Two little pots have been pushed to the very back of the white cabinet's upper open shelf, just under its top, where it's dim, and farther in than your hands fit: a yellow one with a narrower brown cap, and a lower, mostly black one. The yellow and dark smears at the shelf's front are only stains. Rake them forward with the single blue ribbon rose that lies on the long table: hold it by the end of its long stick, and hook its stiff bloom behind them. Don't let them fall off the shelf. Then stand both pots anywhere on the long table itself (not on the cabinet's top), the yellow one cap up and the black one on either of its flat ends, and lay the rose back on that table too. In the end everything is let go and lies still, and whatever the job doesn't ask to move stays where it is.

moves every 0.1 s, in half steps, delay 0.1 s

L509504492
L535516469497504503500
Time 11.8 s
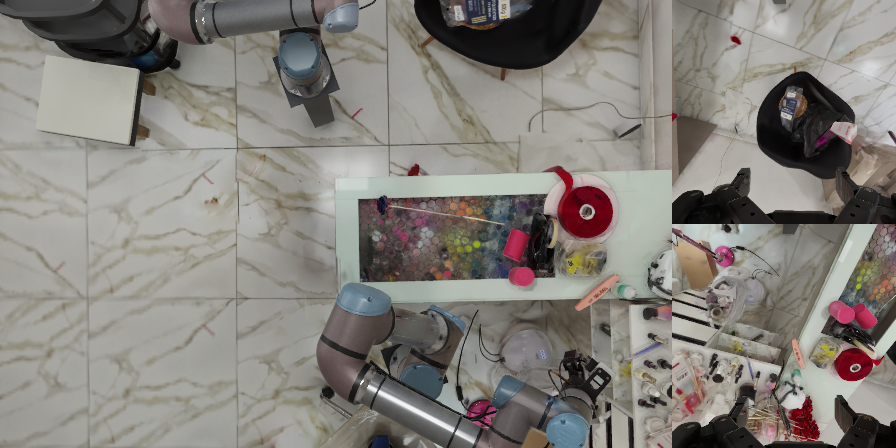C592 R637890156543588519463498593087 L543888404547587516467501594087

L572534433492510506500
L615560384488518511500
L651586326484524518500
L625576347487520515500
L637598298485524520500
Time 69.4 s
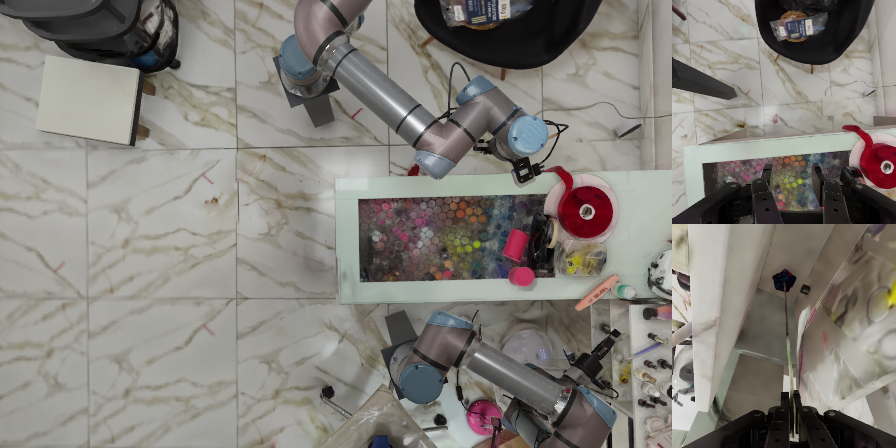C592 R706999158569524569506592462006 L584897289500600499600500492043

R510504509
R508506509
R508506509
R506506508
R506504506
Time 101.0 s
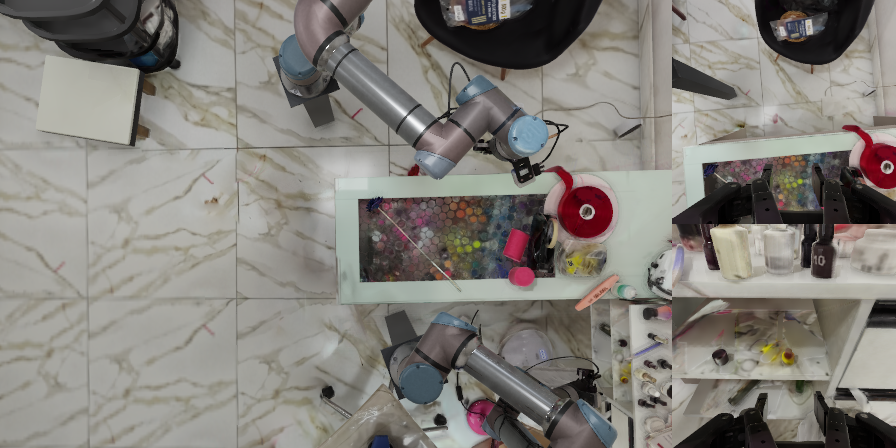C592 R693999115574567505507499400051 L584897289500600499600500492043

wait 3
R511506499
R521510500
R534514500
R535516501
R539516502
R541518503
R544518502
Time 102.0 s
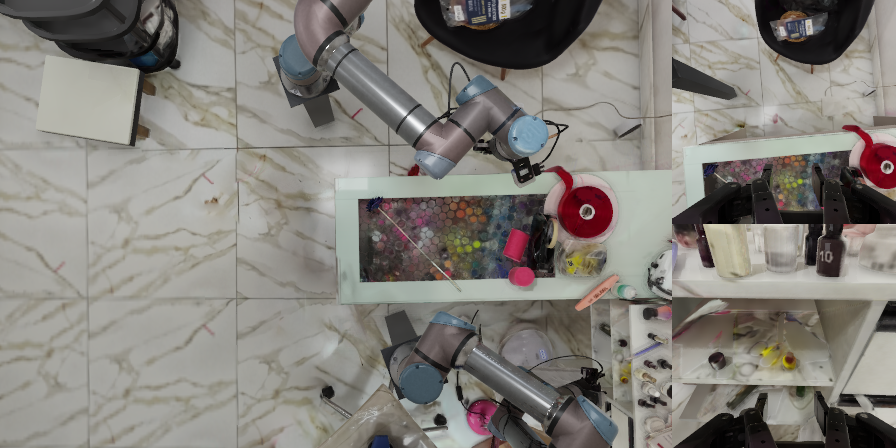C592 R697999115574567505507499400051 L584897289500600499600500492043

R542518501502502501500
R542518501
R542518501
R542518501
R533514502
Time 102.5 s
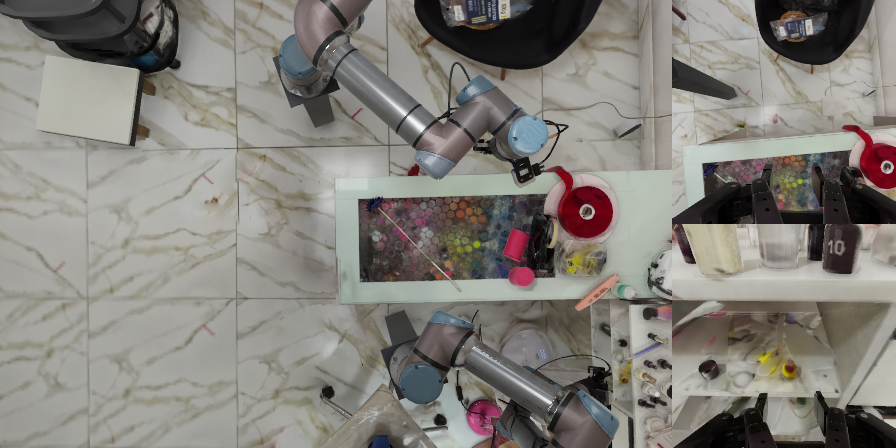C592 R703999116574567504507499400051 L584897289500600499600500492043

R533514502
R531512502
R527510500
R527510500
R527510500
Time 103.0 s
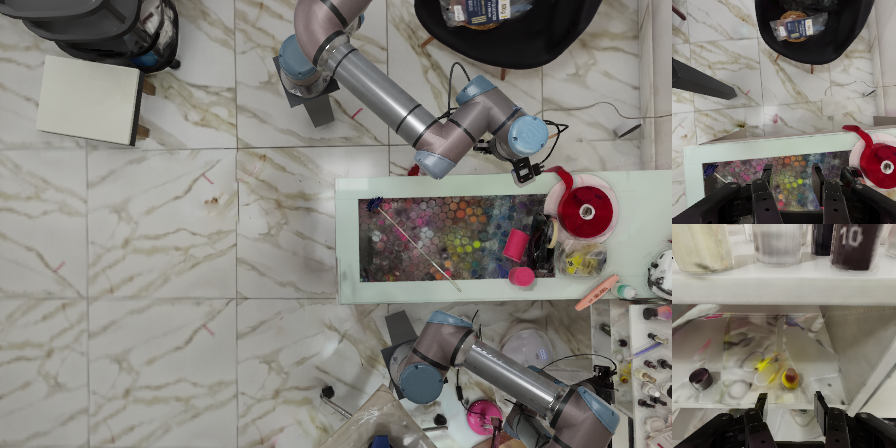C592 R708999116574567504506500400051 L584897289500600499600500492043

R525508500
R521506500
R519506500
R518506502
R518506502
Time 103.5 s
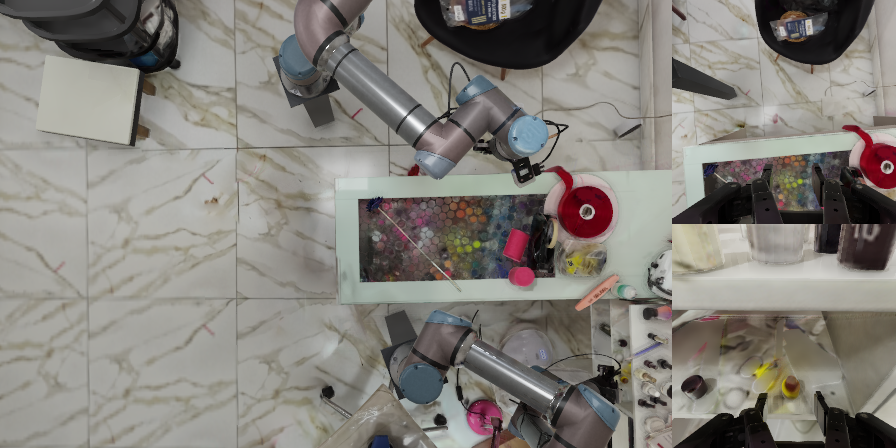C592 R711999116574567504506500400051 L584897289500600499600500492043

R518506502
R516506501
R515504501
R513504500
R513504500
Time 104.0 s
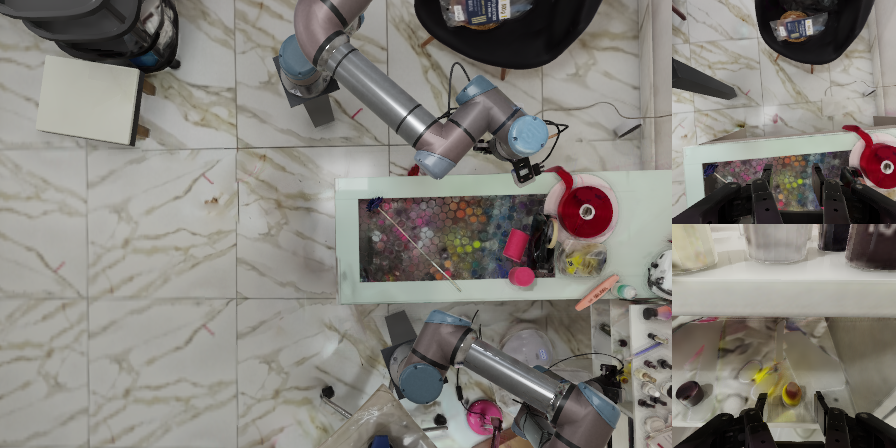C592 R714999116574567504506500400051 L584897289500600499600500492043

R513504500
R511504499
R511502499
R511502499
R509502499
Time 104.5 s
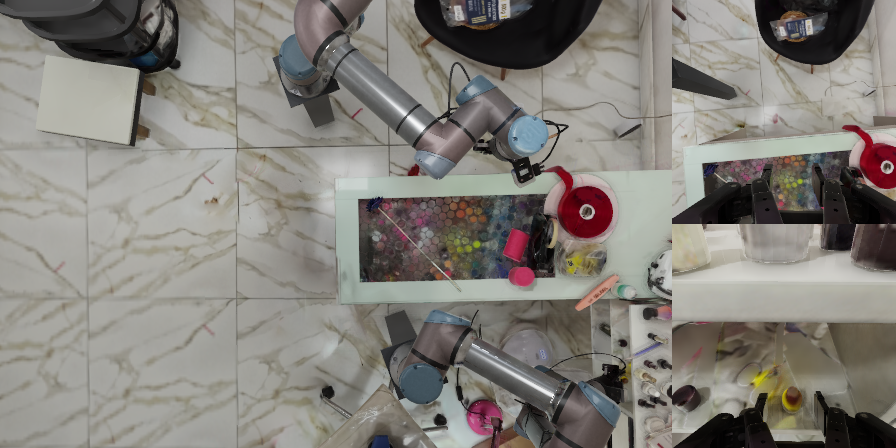C592 R715999117574567504506500400051 L584897289500600499600500492043

R509502499
R509502499
R509502499
R508504501
R510504501
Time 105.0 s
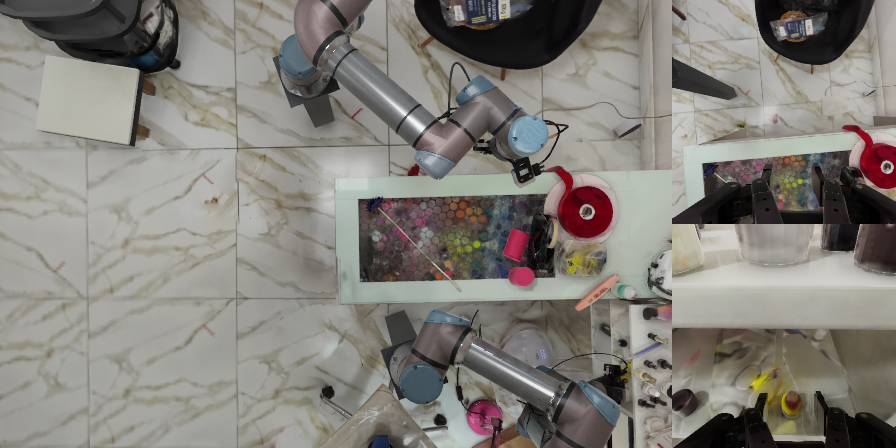C592 R716999116574567504506500400051 L584897289500600499600500492043

R510504501
R508502501
R506502500
R504502499
hold
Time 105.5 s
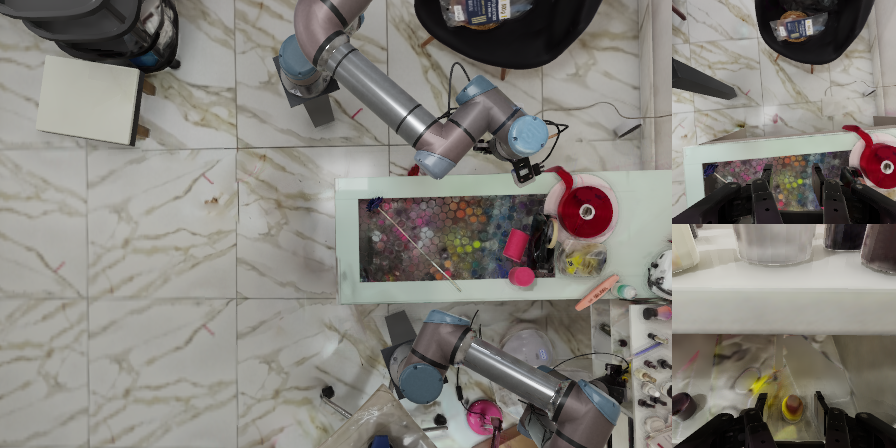C592 R718999117574567504506500400051 L584897289500600499600500492043

hold
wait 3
R500500500500502500460
R498498499500500500460
R498498499500500500460
hold
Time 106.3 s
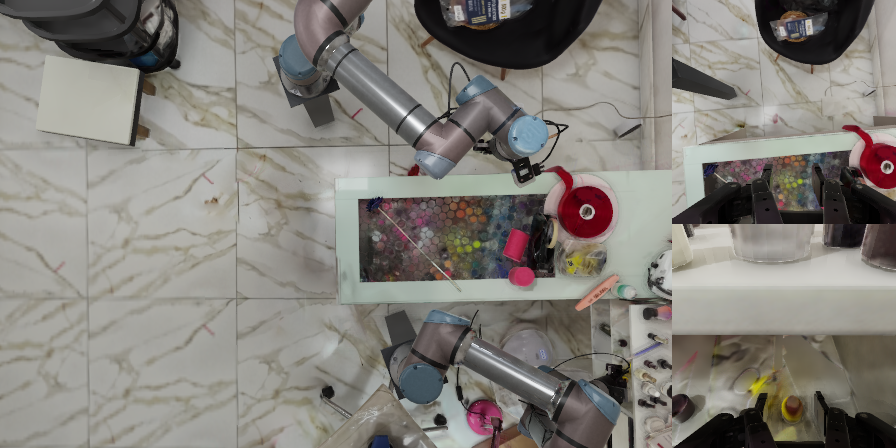C592 R718999117574567504506500400044 L584897289500600499600500492043

R500498500500500500464
R500498500498500499479
R501498498498500499479
R501498498498500499479
R492490498
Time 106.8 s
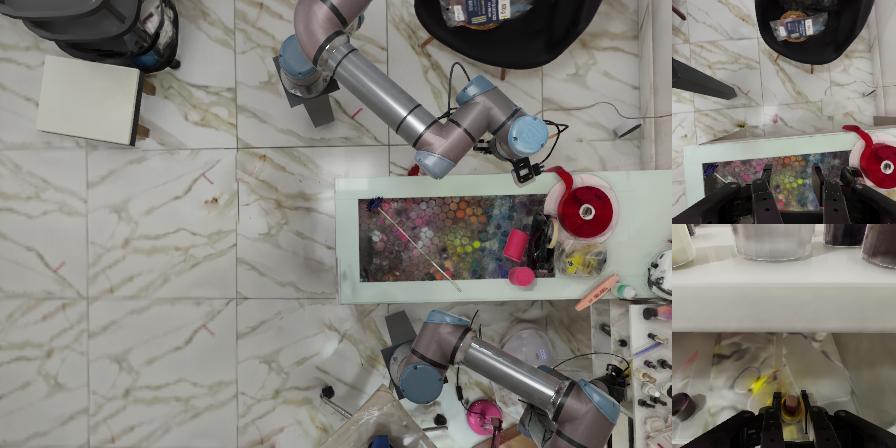C592 R718999117574567504506500400021 L584897289500600499600500492043

R484482499
R475478498
R467478498
R461482498
R457488497
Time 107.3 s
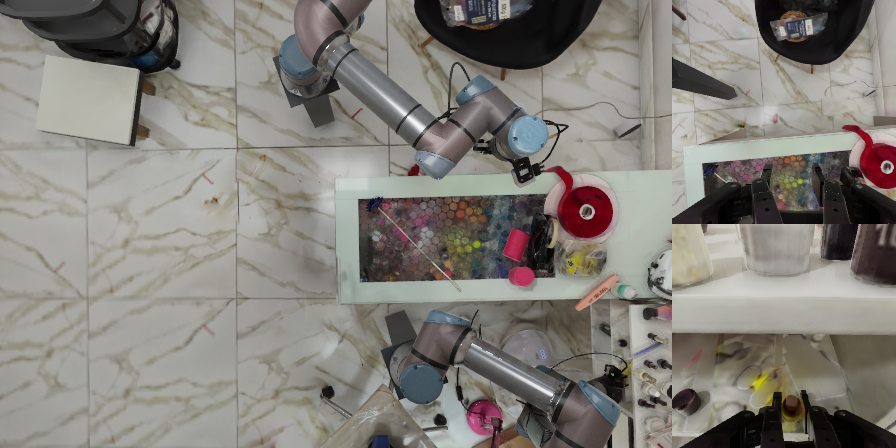C592 R715999116574567504506499400021 L584897289500600499600500492043

R457492497
R455496496
R455498496
R453500497
R453500497
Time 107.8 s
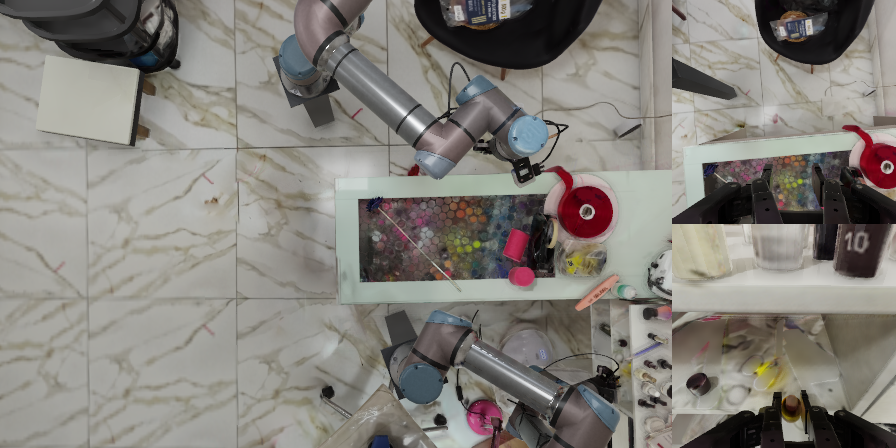C592 R708999116574567504506499400021 L584897289500600499600500492043

R451500497
R451500497
R451500497
R451500497
R453500497
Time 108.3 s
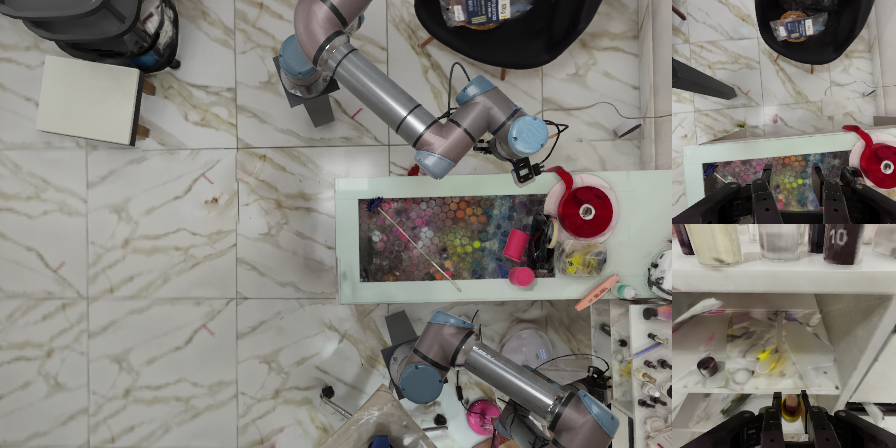C592 R701999116574567504506499400021 L584897289500600499600500492043

R454502498
R459502497
R461502498
R471504499
R473496500
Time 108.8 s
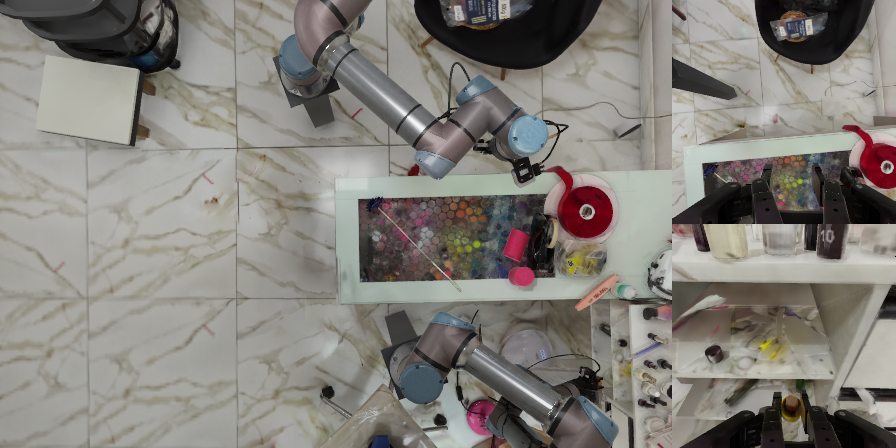C592 R695999115574567504506499400021 L584897289500600499600500492043

R473488500
R475478498
R480466498
R484458499
R485458499
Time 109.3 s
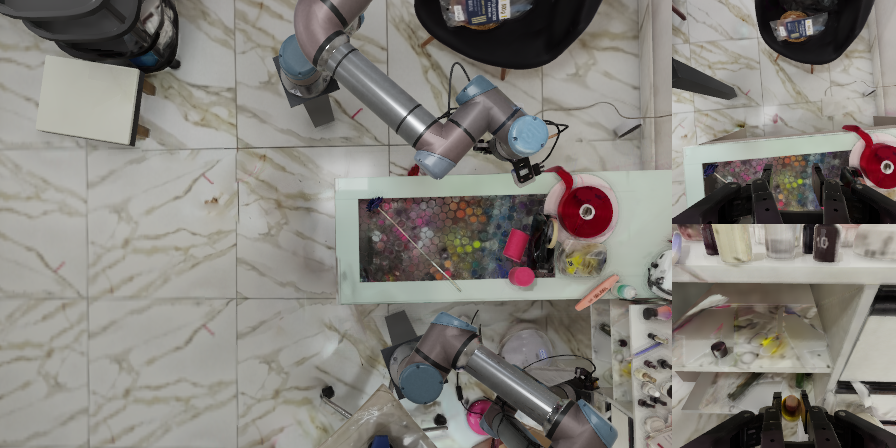C592 R691999115574567504506499400021 L584897289500600499600500492043

R490468499
R494480500
R496490499
R498496499
hold
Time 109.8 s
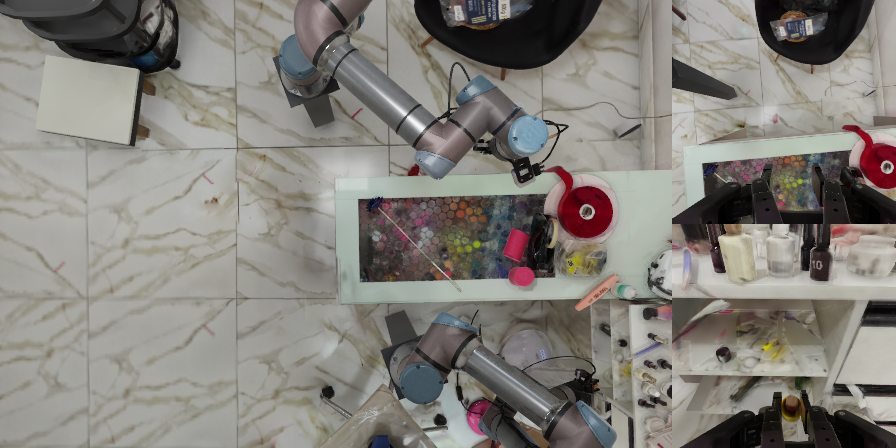C592 R690999115574567504506499400021 L584897289500600499600500492043

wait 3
R502498501
R505488504
R512474508501498503490
R518456514501496504490
R526436525500492506490
R529414533500490506490
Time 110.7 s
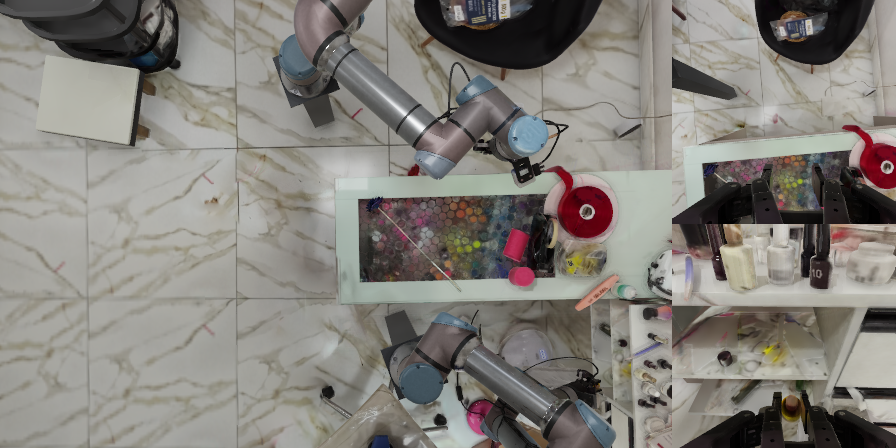C592 R691999115573568505507500400021 L584897289500600499600500492043

R530394543499488508490
R528374555499486510490
R520358567498486512490
R510344581498484512490
R497330594498482514490
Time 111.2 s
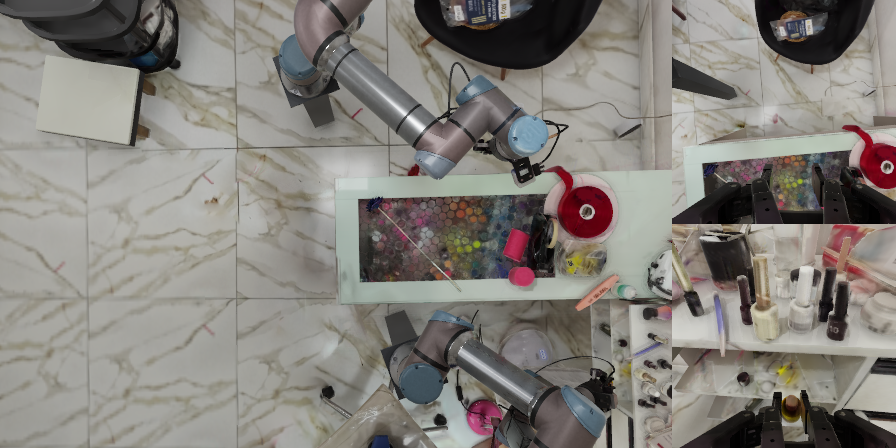C592 R695999122570571509513500401021 L584897289500600499600500492043

R479322605498480514490
R461316615498480514490
R439314625496480513490
R416314630495478515490
R393320636495478515490
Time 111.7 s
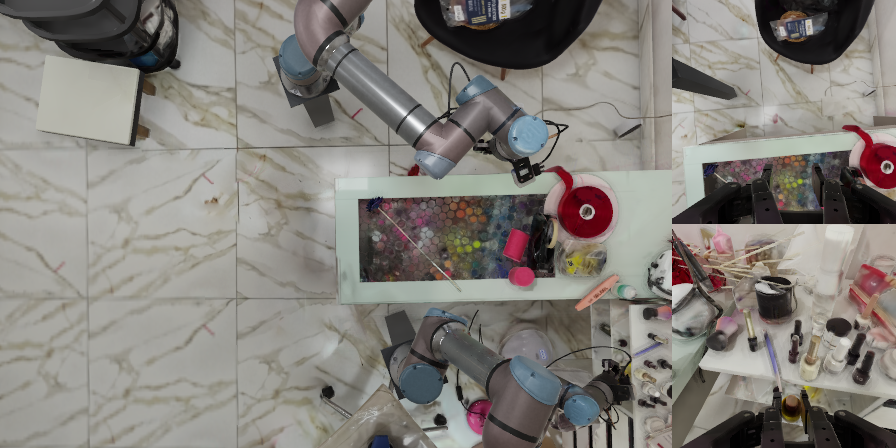C592 R692973137563576515522500402021 L584897289500600499600500492043

R372328635495478515490
R354340634495478515490
R339356627495478515490
R329372619495480515490
R324388609494480513490
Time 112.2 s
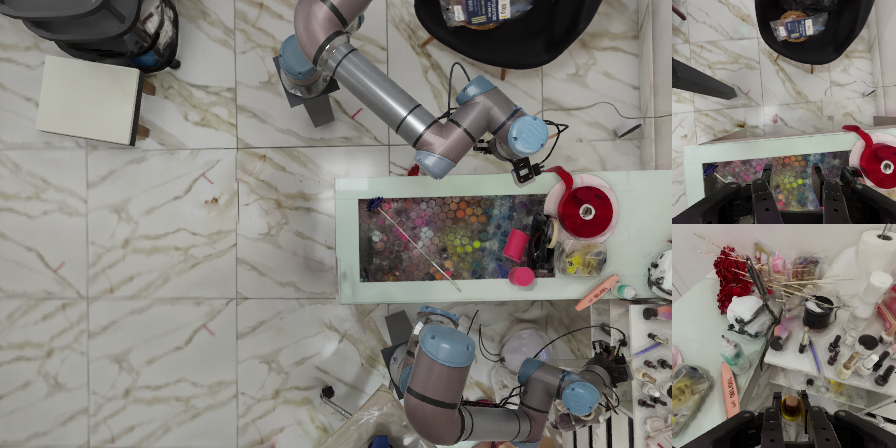C592 R673947157555581519533500406021 L584897289500600499600500492043

R323404598494482513490
R327420587494482511490
R337436575494484511490
R351450563495486509490
R370464551496488507490
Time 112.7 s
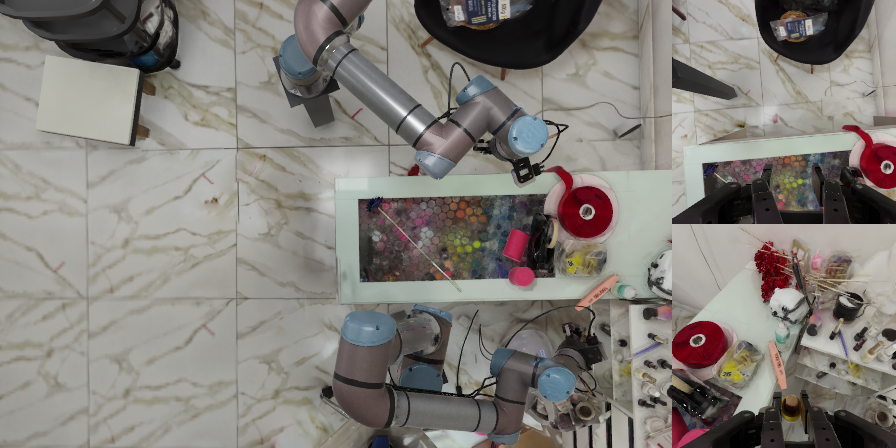C592 R648933171548585522542500409021 L584897289500600499600500492043

R395474538496490505490
R422484525497492503490
R451490516
R472496510
R486498506
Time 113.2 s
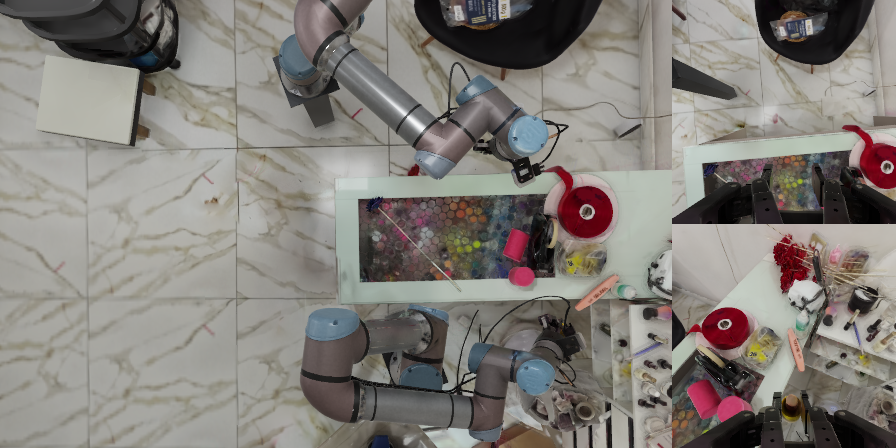C592 R633929177545586523546499411021 L584897289500600499600500492043

R493500502
hold
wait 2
R501508515502494501490
R502526553504476501490
R500556611506448502490
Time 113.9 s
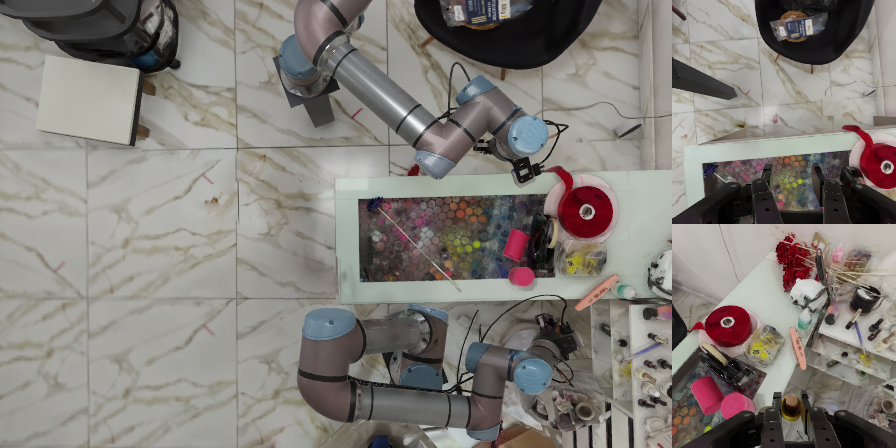C592 R632929178544587523547499412021 L584897289500600499600500492043

R484594680510414501490
R450630745513384500490
R452610707513400500490
R405632741518384497490
R417598677513414498490
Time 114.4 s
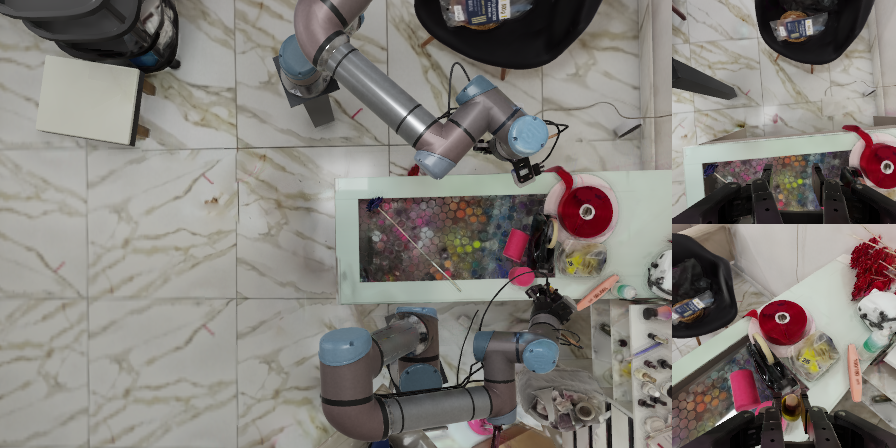C592 R629942203530585543579503439021 L584897289500600499600500492043

R365622709520396496490
R386592657516422497490
R330616682522402497490
R361588636518424497490
R304606651524406497490
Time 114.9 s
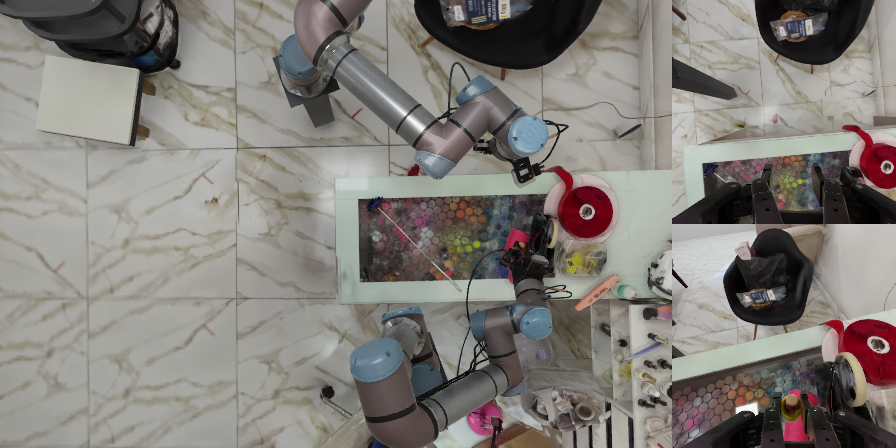C592 R612958231505580559599505484021 L584897289500600499600500492043

R345580610520430498490
R299592616524418497490
R273594603528414498490
R313574578523432499490
R316568560523436501490
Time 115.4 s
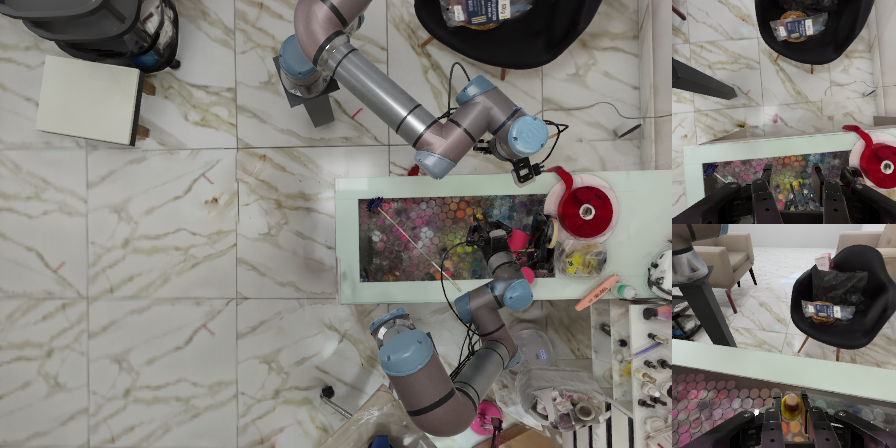C592 R584972250479573565596503527021 L584897289500600499600500492043

R355550539518450502490
R397534526513466500490
R436522515508478501490
R466512508504488499490
R484506503
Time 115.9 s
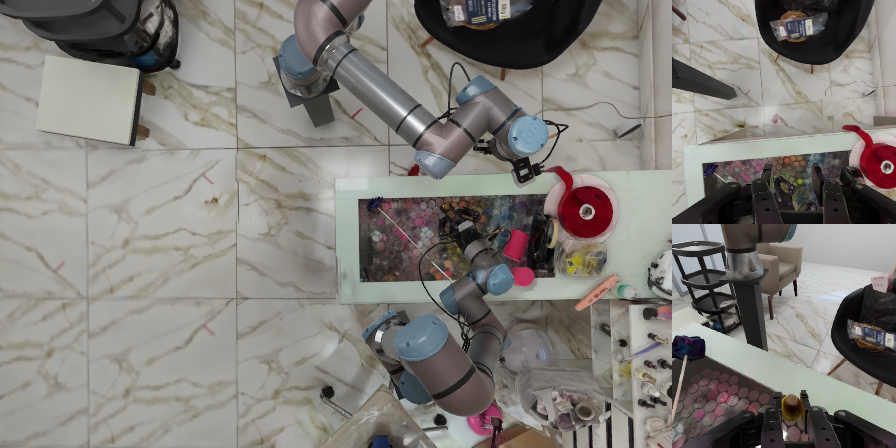C592 R564980256463567564587500550021 L584897289500600499600500492043

R493502502
hold
hold
R500508500
R500516500
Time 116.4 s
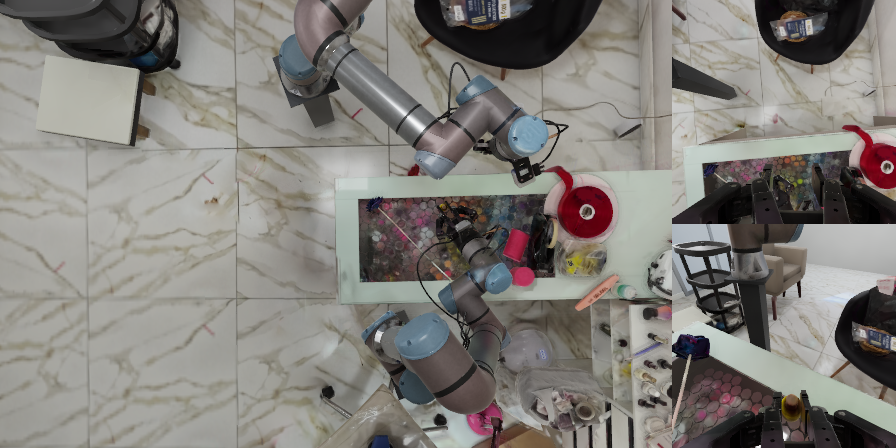C592 R563980256462567564586499551021 L584897289500600499600500492043

R502522501
R502526501
R502526501
R500524500
R500520500
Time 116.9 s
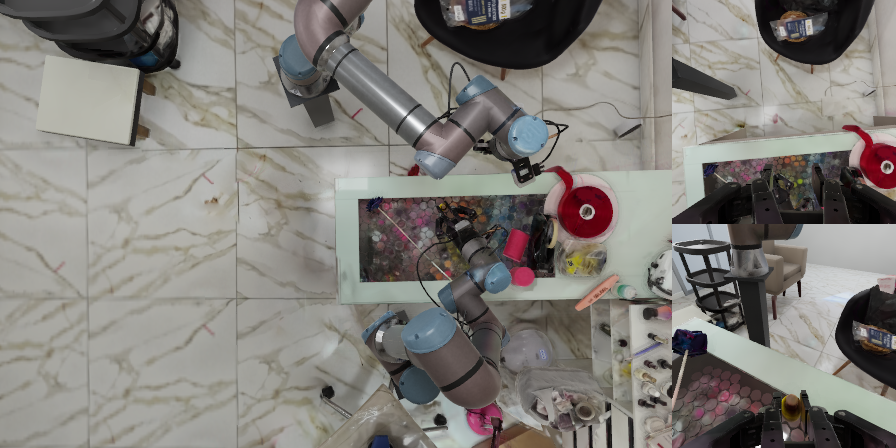C592 R563983256462567564586499551021 L584897289500600499600500492043

R500518500
R501518498
R503516499
R503516499
R503514499
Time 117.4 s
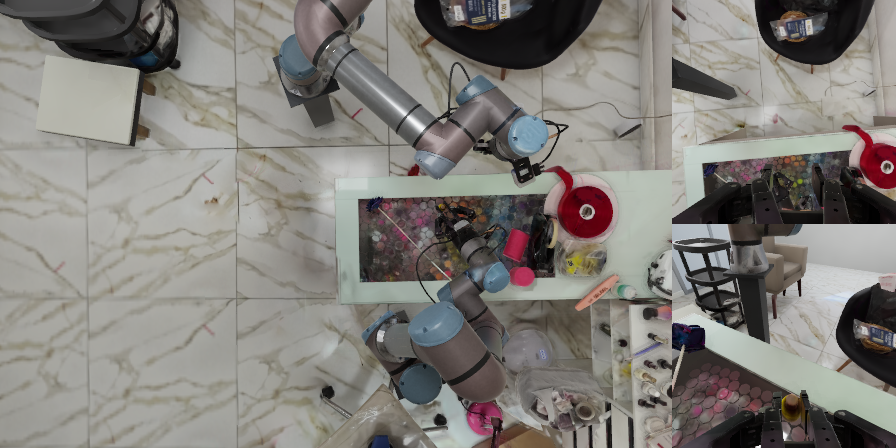C592 R563986256462567564586499552021 L584897289500600499600500492043

R502512501
R502510501
R502510501
R503508499
R503508499
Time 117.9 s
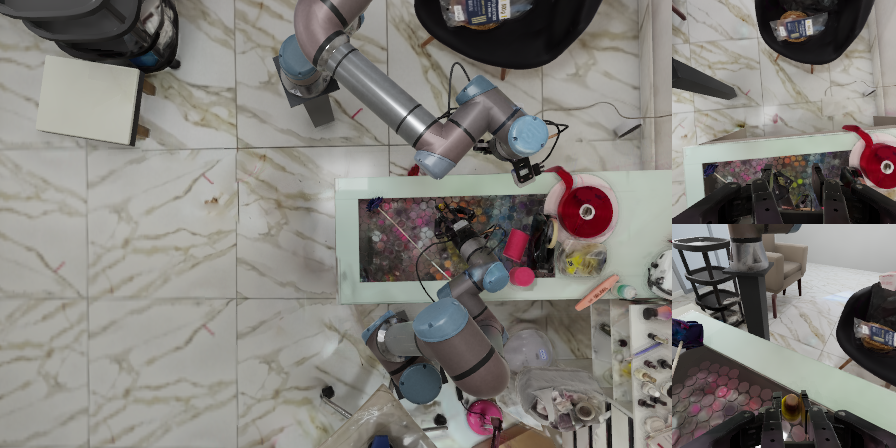C592 R563988256462567564586499552021 L584897289500600499600500492043

R503508499
R503508499
R502508501
R502508501
R502508501
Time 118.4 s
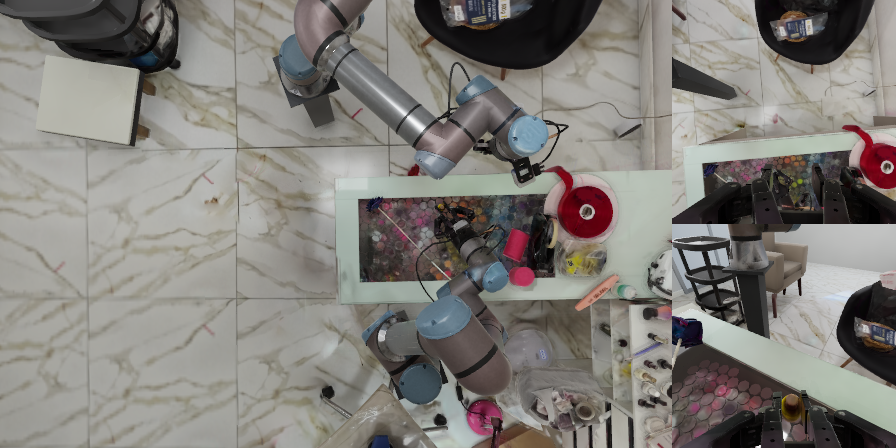C592 R563989256462567564586499552021 L584897289500600499600500492043

R503508499
R503508499
R503506499
R503504499
hold
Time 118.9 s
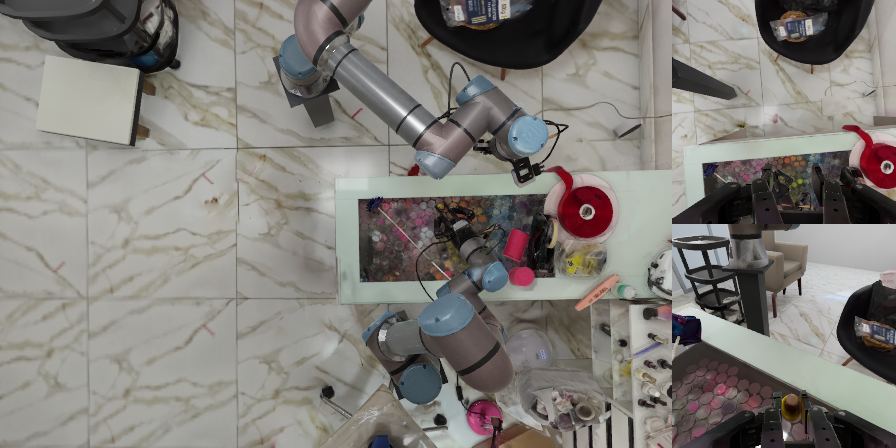C592 R563990256462567564586499552021 L584897289500600499600500492043

hold
hold
hold
R500500500500502500530
R500500500500502500530
R500500500500502500530
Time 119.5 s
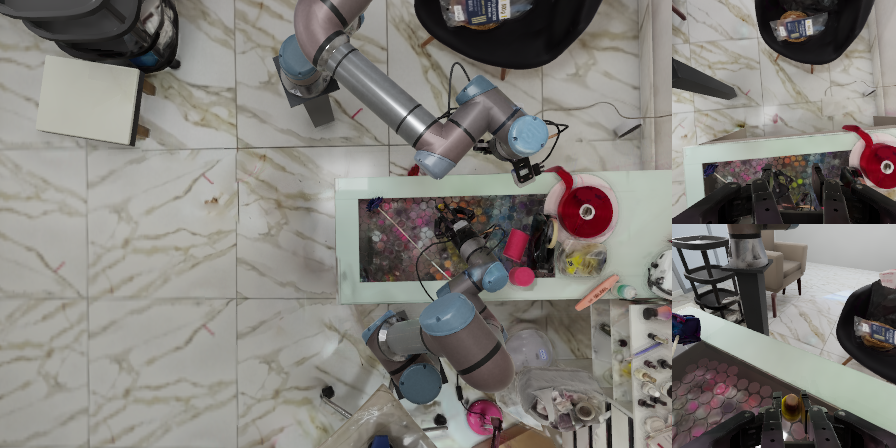C592 R563990256462567564586499551021 L584897289500600499600500492043

R500500500500500500530
R500500500500500500523
R500500500500500500506
R501490496
R504478493
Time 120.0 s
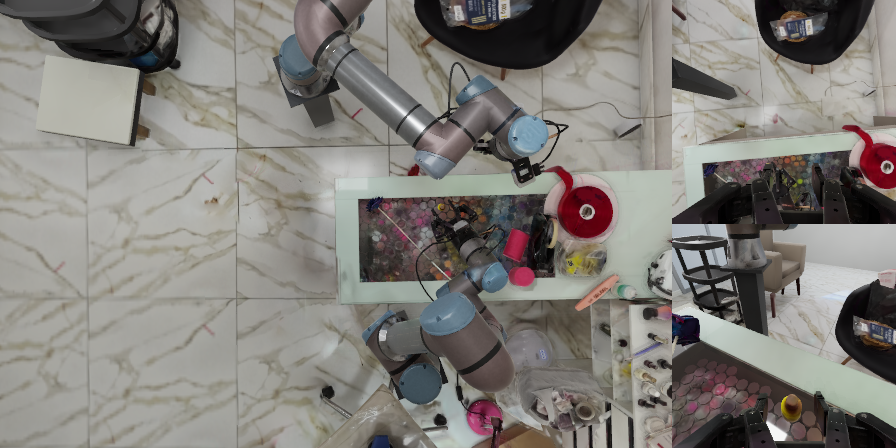C592 R563990256463567564586499551051 L584897289500600499600500492043

R506466489
R508460488
R509456486
R509454486
R509452486
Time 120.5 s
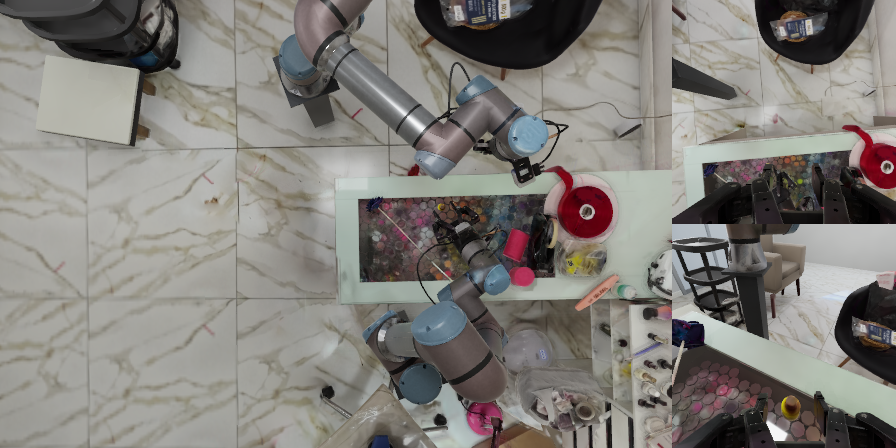C592 R564986255463567564586500551051 L584897289500600499600500492043

R509454486
R509454486
R509454486
R509452486
R509452486
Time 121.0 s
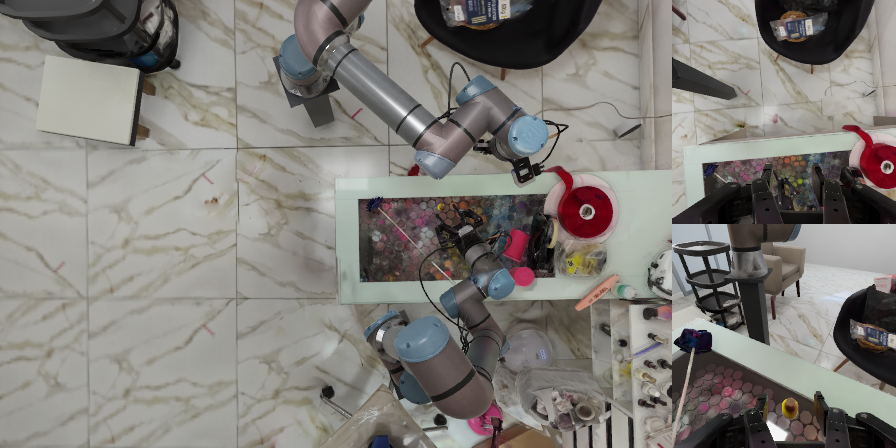C592 R565980253463567564586500551051 L584897289500600499600500492043

R507462490
R504474493
R503484497
R503490499
R502494501
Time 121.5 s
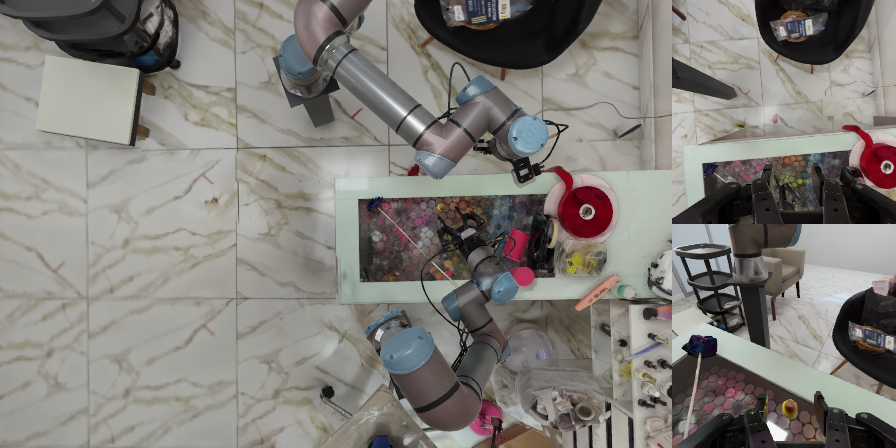C592 R566975251463567564586500551051 L584897289500600499600500492043

R502496501
hold
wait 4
R514498494497504501500
R558490477492516499500
R618480446482536498500
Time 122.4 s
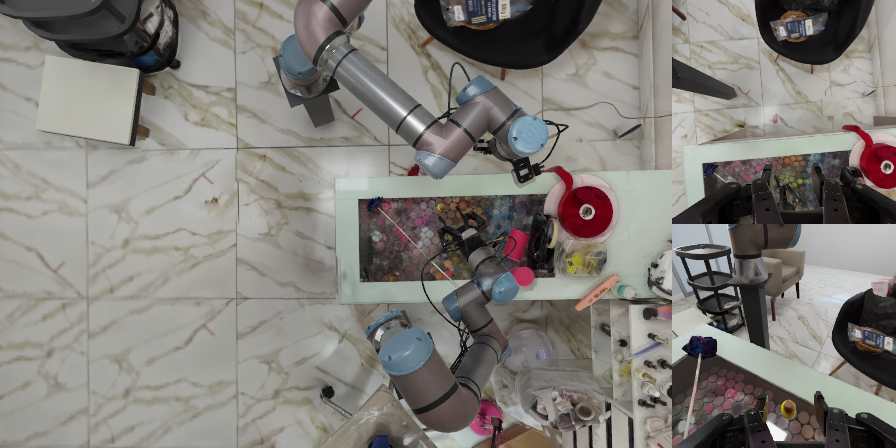C592 R567974251463567564586499550051 L584897289500600499600500492043

R683464402472560497500
R736448349461584498500
R695454365467572498500
R708444319460586500500
R645456358470564501500
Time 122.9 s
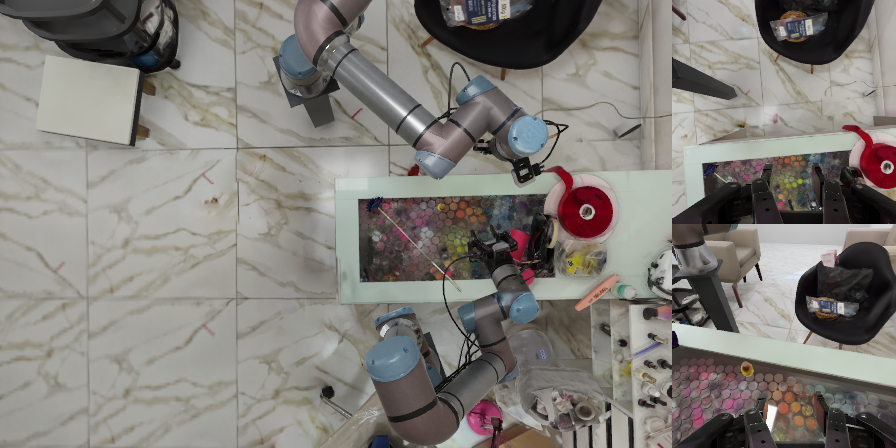C592 R595968234485578561598504519051 L584897289500600499600500492043

R655444306465582503500
R649432260460596506500
R616444296467580504500
R600434261464592507500
R570432250464596507500
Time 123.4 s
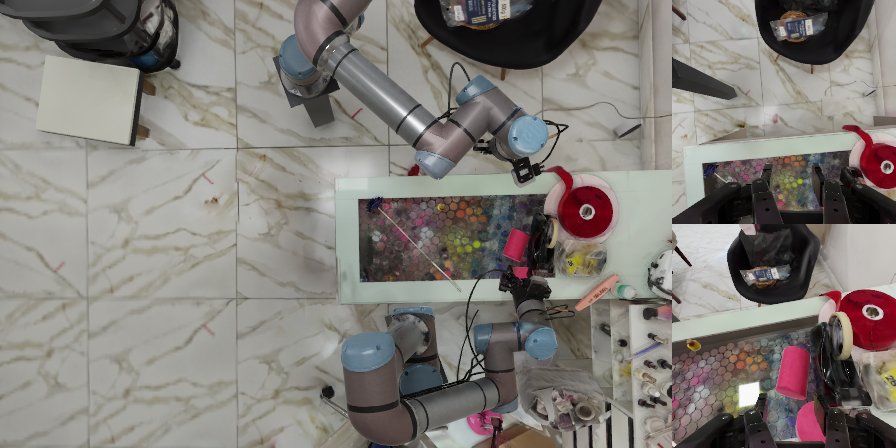C592 R615960208506587549598505480051 L584897289500600499600500492043

R546446300471576505500
R525446300470578507500
R506452325475570507500
R496460356479558506500
R493472399486540504500
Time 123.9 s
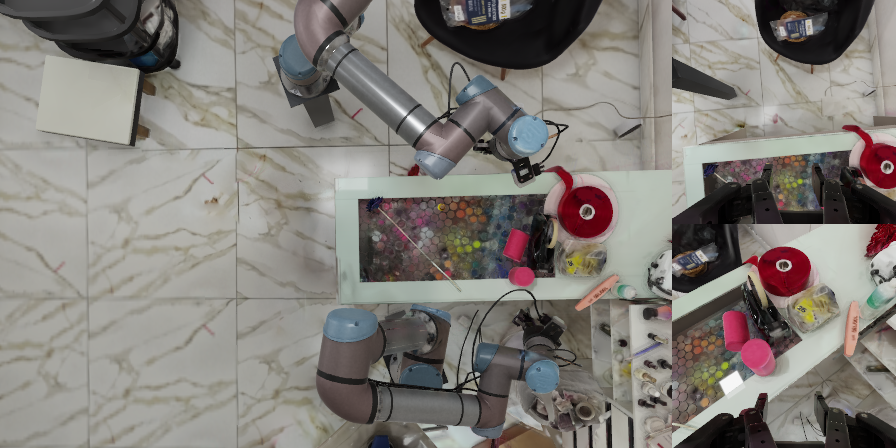C592 R623952177520594529581502441051 L584897289500600499600500492043

R492482439491524503500
R496490467495514503500
R499496485497506501500
R500498494
hold
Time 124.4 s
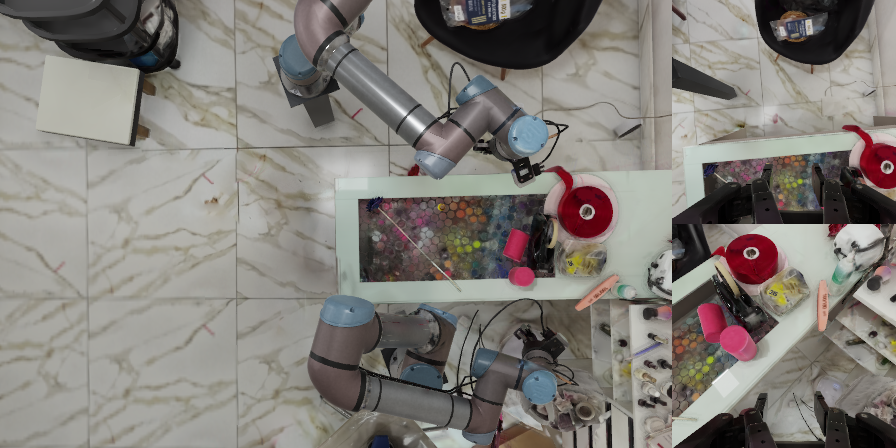C592 R622949167522595522572499431051 L584897289500600499600500492043

hold
R503500499
R511502497501502498500
R525504493501504498500
R546508488501508496500
R564510483502510494500
R585514477502512492500
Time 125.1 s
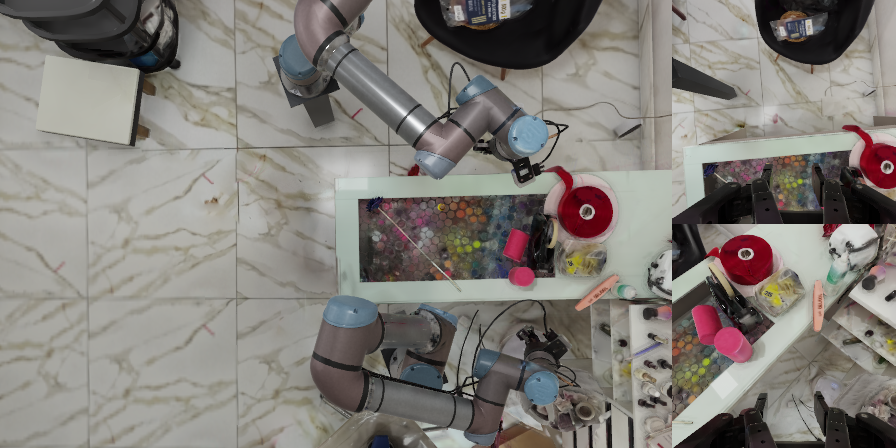C592 R624949166523595521571499429051 L584897289500600499600500492043

R602520472501514490500
R618526467502518488500
R630534462502520486500
R641544459505522485500
R649552456505524485500
